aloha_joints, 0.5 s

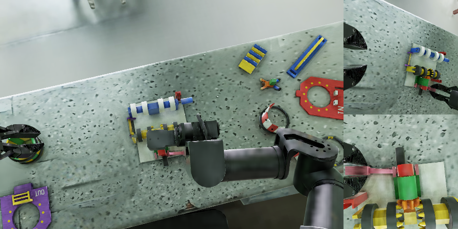R joints -50 -33 83 -122 54 89 104, 340 -100 30, 0 5 -100, 100 -8 0, 15. L joints -101 90 -97 -119 43 34 -61, 401 301 212, 14 -56 -82, -97 -25 0, 26. Camera 148 -13 1018, 31 -5 -95, -17 -99 0
[-1.762, 1.567, -1.694, -2.069, 0.756, 0.589, -1.065, 0.25, -0.881, -0.573, 1.440, -2.121, 0.946, 1.560, 1.809, 0.15]

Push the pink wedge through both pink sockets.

[-1.762, 1.567, -1.694, -2.069, 0.756, 0.589, -1.065, 0.26, -0.885, -0.536, 1.440, -2.093, 0.942, 1.543, 1.808, 0.00]
